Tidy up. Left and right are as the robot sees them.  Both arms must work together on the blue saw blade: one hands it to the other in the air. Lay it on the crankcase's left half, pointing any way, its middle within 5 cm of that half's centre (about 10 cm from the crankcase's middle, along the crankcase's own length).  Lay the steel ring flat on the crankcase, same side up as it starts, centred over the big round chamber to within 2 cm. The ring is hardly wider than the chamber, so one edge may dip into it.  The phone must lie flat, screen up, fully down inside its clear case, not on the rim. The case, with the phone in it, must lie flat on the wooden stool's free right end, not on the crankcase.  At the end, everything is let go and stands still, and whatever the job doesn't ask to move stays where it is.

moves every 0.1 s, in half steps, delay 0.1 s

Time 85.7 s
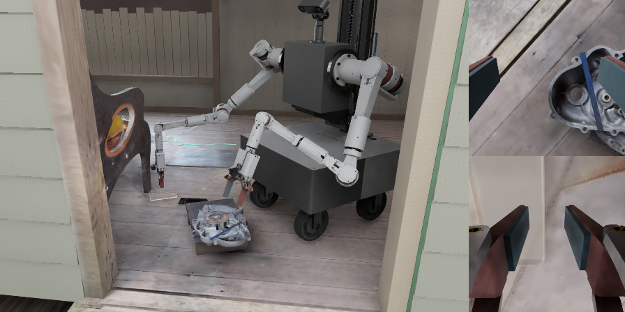C519 R398731782500600499471501596031e483633797 L496663589466591477443500582076e595629579 E500548

R500504500
R502506501
R503508499
R503508499
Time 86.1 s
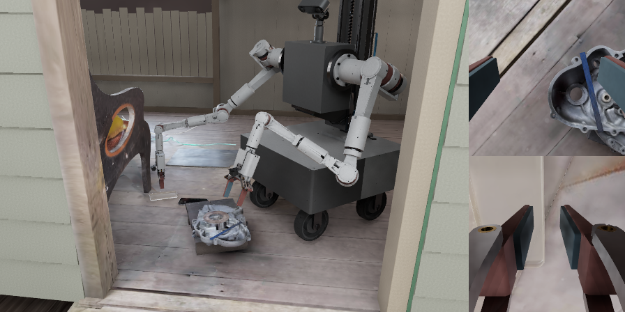C519 R399733782500600499472501596023e483633797 L496663589466591477443500582076e595629579 E500548

R500504500
R500506500
R503508499
R503508499
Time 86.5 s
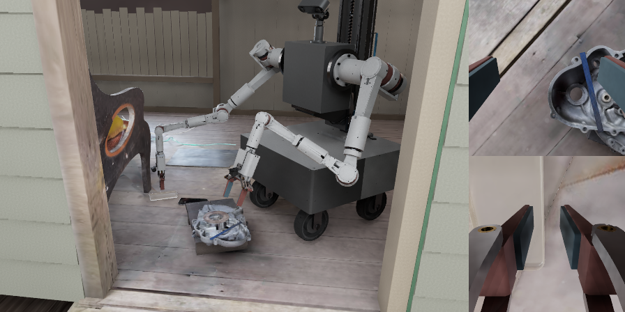C519 R399734782500600499472501596023e483633797 L496663589466591477443500582076e595629579 E500548

R502508501
R502504501
R500504500
R500508500
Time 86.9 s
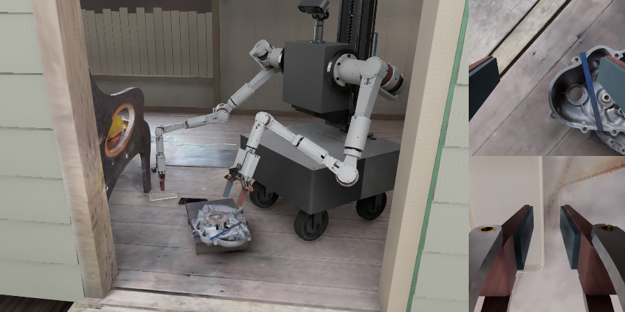C519 R399736782500600499472501596023e483633797 L496663589466591477443500582076e595629579 E500548

R503508499
R502506501500498500500
R500504500
R500506500
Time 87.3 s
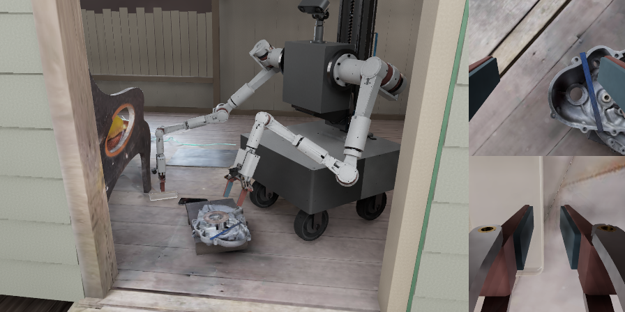C519 R399737782500600499471501596023e483633797 L496663589466591477443500582076e595629579 E500548

R500508500
R500506500
R500506500
R500506500
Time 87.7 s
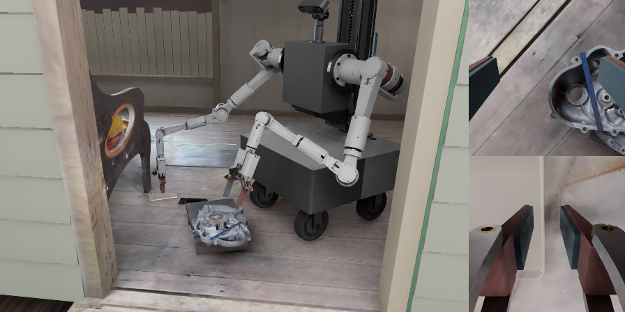C519 R400739782500600499471501596023e483633796 L496663589466591477443500582076e595629579 E500548

R500506500
R500506500
R500506500
R500506500
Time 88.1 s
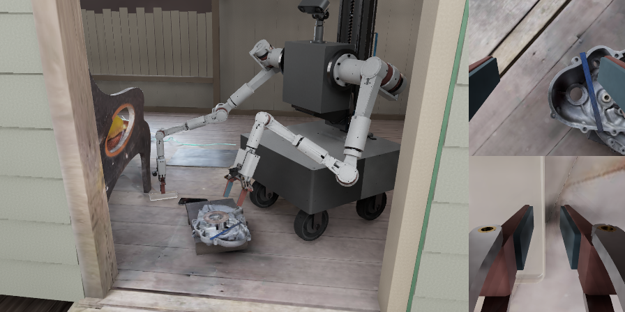C519 R400741782500600499471501596023e482632796 L496663589466591477443500582076e595629579 E500548

R500504500
R500506500
R500500500
R500500500
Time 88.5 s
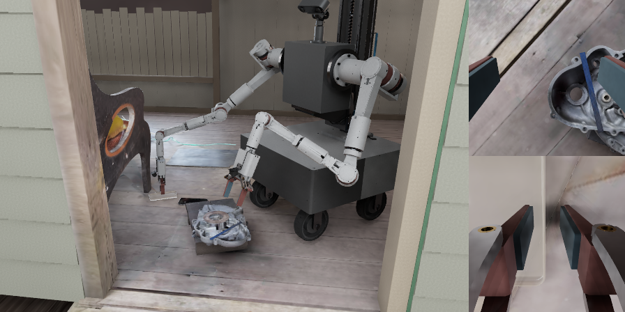C519 R399741782500600499471501596023e481632796 L496663589466591477443500582076e595629579 E500548

hold
hold
R500500500500500500476
R500500500500500500476
R500500500500500500488
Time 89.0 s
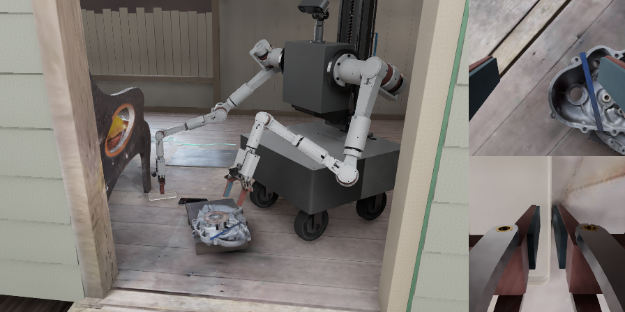C519 R399741781499600498471501596006e481632796 L496663589466591477443500582076e595629579 E500548

hold
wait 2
R503478499
R505458496
R514446483
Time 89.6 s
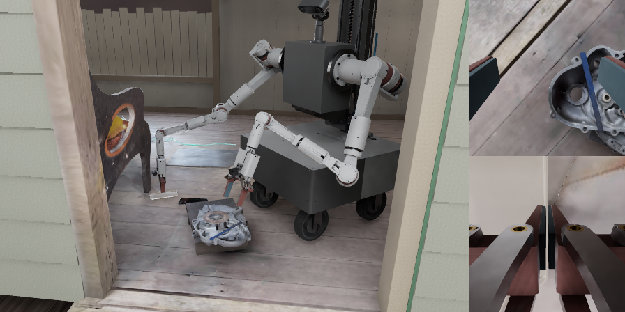C519 R400739782500600499471501596001e483633796 L497663589466591477443500582076e595629579 E500548

R526436471500502500499
R532434465
R530434464
R517462480
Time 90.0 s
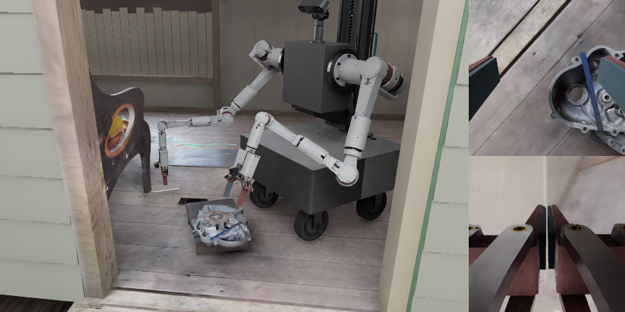C519 R405725776500600500472500596001e490638796 L497663589466591477443500582076e595629579 E500548

R503492495
hold
hold
hold
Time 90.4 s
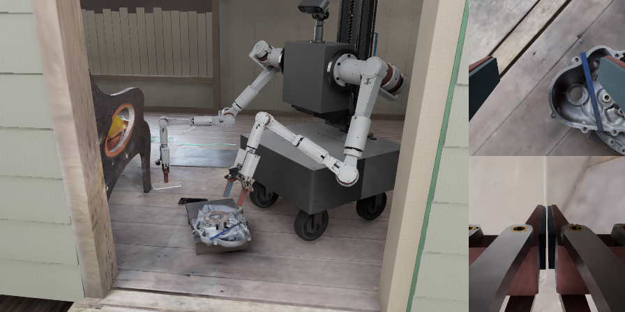C519 R407722774500600499472501596001e492639796 L497663589466591477443500582076e595629579 E500548

R501496491500502500499e503500499
R507490472501504503499e505504496
R516482445501504503499e511508493
R528476417501504503499e512508486
R543472393501504505499e518512485
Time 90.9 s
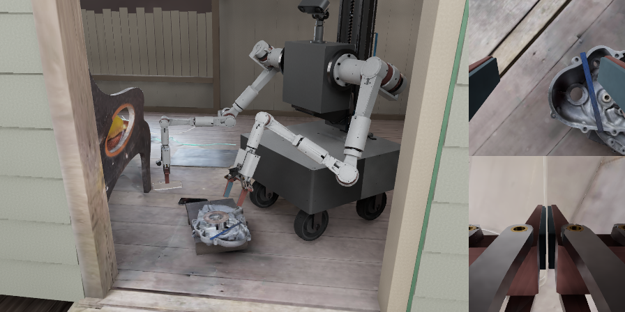C519 R410719766499600500476500597001e493640794 L497663589466591477443500582076e595629579 E500548

R565472376e522514485
R586472367499500502499e521512484
R606474365e522514485
R625478372e524514486
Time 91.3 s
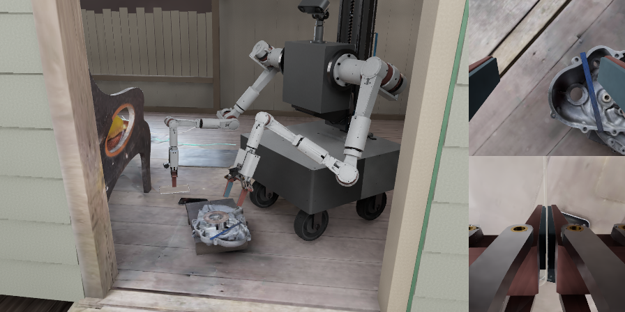C519 R425713739497600500479500598001e497643791 L497663589466591477443500582076e595629579 E500548

R640480382e523512488
R643484400499496497499e520510489
R636488421499494497499e518510489
R617490445499496497499e516508493
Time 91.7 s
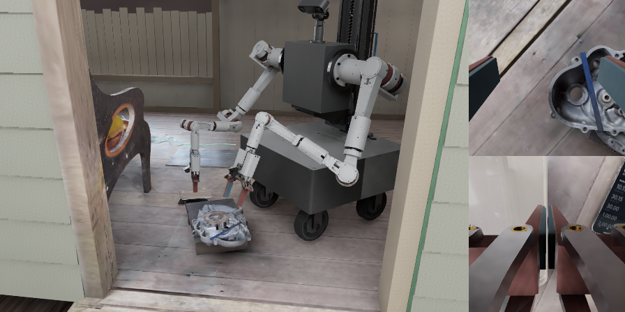C519 R455709715498600499479500598001e501645788 L497663589466591477443500582076e595629579 E500548

R592494465500496496499e510504494
R555496481e505502496
R518498492e501500498
hold
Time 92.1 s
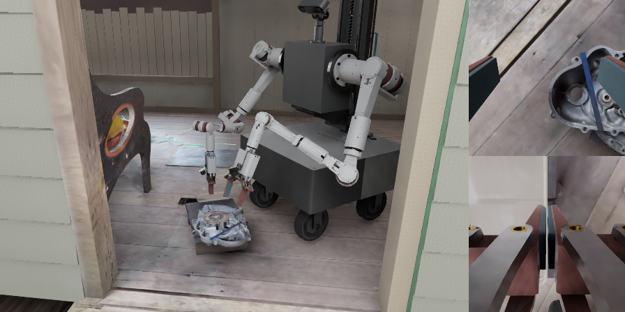C519 R472708708500600500477500597001e504646787 L497663589466591477443500582076e595629579 E500548

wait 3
R500504500
R499506502
R500508500
R500508500
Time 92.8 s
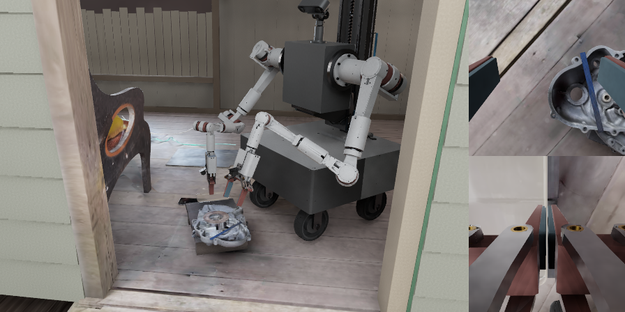C519 R472708708500600499476501597001e504646787 L497663589466591477443500582076e595629579 E500548

R500506500
R500506500
R500506500
R500508500
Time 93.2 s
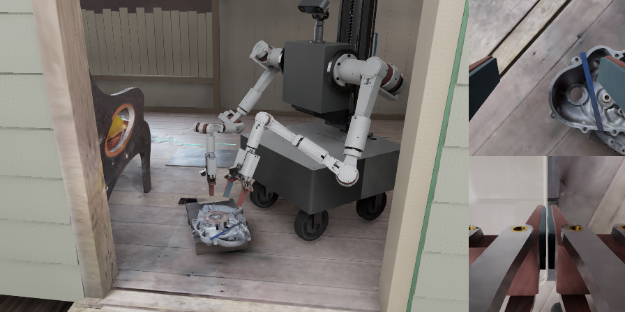C519 R472710708500600499477501597001e504647787 L497663589466591477443500582076e595629579 E500548

R500508500
R500506500
R500506500
R500506500
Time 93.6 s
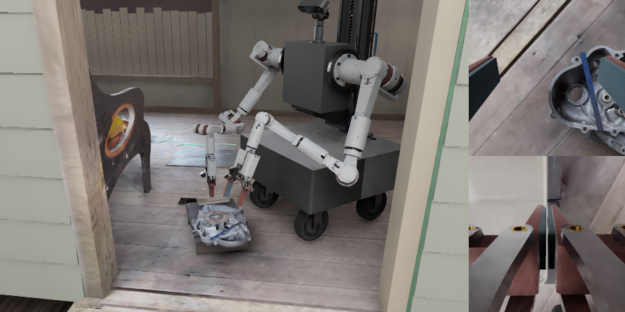C519 R472711708500600499477501597001e504647787 L497663589466591477443500582076e595629579 E500548

R501508503
R502508501
R500506500
R500506500
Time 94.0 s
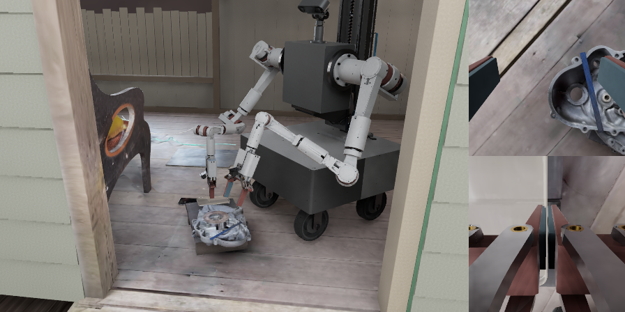C519 R473713708501600499476501597001e505647788 L497663589466591477443500582076e595629579 E500548

R500508500
R500508500
R500508500
R500506500
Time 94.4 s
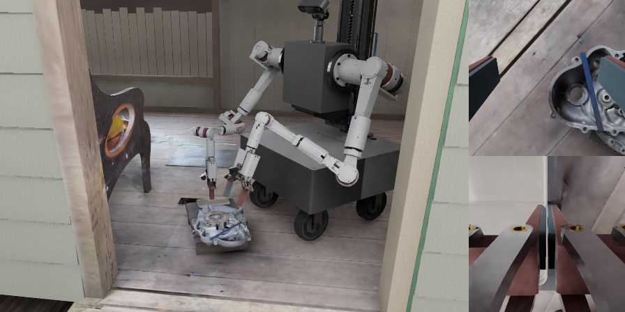C519 R473714708501600499477501597001e505647788 L497663589466591477443500582076e595629579 E500548

R500504500
R500506500
R500508500
R500506500
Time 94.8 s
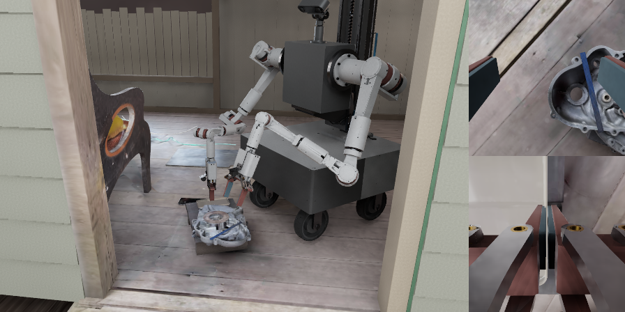C519 R473716708501600499477501597001e505647788 L497663589466591477443500582076e595629579 E500548

R500506500
R500508500
R502508501
R500506500
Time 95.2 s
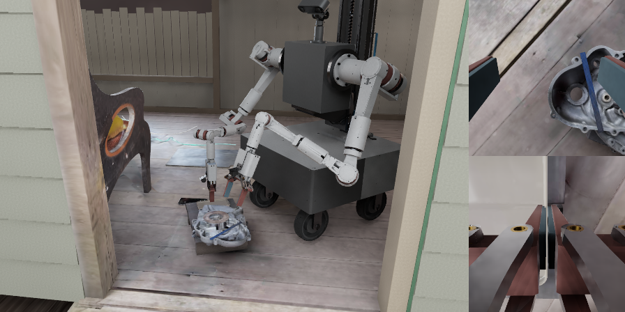C519 R473717708501600499477501597001e506647788 L497663589466591477443500582076e595629579 E500548

R499506502
R500500500
R500500500
R500500500
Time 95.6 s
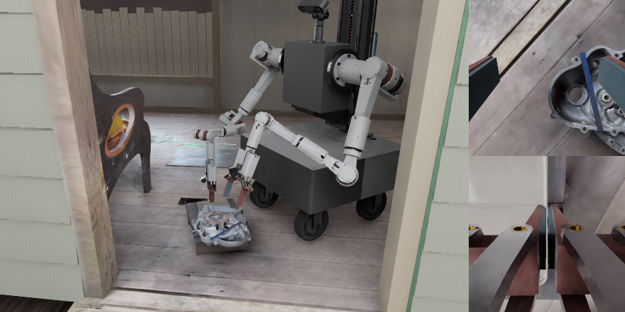C519 R473718708501600499476501597001e506648788 L496663589466591477443500582076e595629579 E500548

R499498502
R501496503
R501496503
R500498500
hold
R500500500500500500518
R500500500500500500518
R500498500500500500514
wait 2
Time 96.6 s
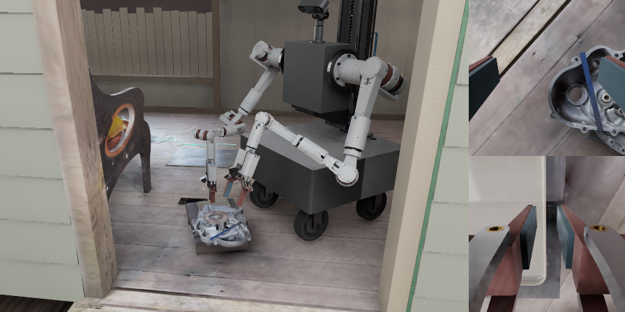C519 R473718708501600499476501597018e506648788 L496663589466591477443500582076e595629579 E500548

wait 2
R500476500
R500454500
R499432495497500512540
R497418489495500520540
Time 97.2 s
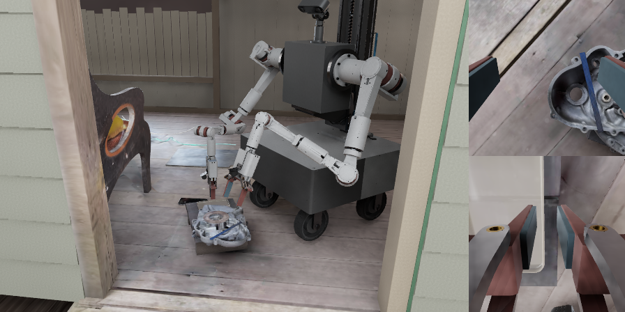C519 R473711708499600499476501597024e505647788 L496663589466591477443500582076e595629579 E500548

R500412488494498522540
R500410488494498522528
R501450491496500511516
R500488496499500502506
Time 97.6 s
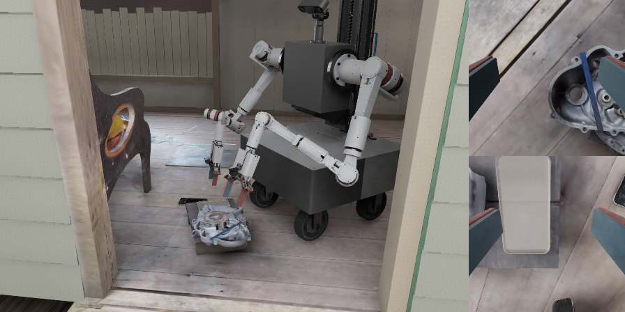C519 R473693706484599495476501597074e504647788 L496663589466591477443500582076e595629579 E500548

hold
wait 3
R492504502498502499500e505502503
R472514509497506498500e513504505
R449530521496512495500e522508506
